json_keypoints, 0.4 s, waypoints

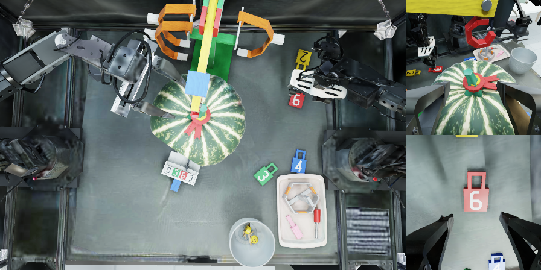R 193 -303 63, 1 1 -100, -26 -97 -1, 61. L 122 53 310, -34 -83 -44, -93 38 1, 62. Camera 0 -2 853, 9 0 -100, 1 -100 0
{"right": {"points": [191.0, -304.2, 182.6, 203.2, -264.0, 63.2, 182.4, -342.3, 62.1]}, "left": {"points": [162.7, 152.8, 362.7, 83.7, 68.8, 310.0, 159.4, 37.9, 309.2]}}

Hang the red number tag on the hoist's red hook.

{"right": {"points": [180.5, -304.0, 146.0, 190.3, -265.1, 25.7, 168.0, -344.2, 26.4]}, "left": {"points": [164.1, 156.3, 362.4, 85.2, 72.1, 309.8, 161.9, 41.6, 308.3]}}
